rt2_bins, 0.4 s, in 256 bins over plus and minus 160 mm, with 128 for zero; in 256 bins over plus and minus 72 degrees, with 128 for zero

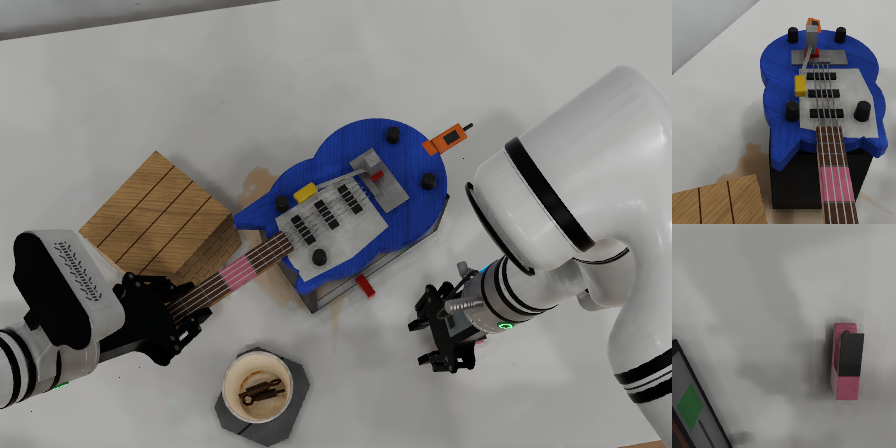R 245 -113 77, -1 34 -94, -100 -3 0, 30. L 318 112 158, 25 -62 -75, -93 -37 0, 23. Camera 109 15 1037, 28 -6 -96, -22 -97 0

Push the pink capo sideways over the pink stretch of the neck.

0 128 121 116 128 128 128 130 128 128 128 128 128 128 255
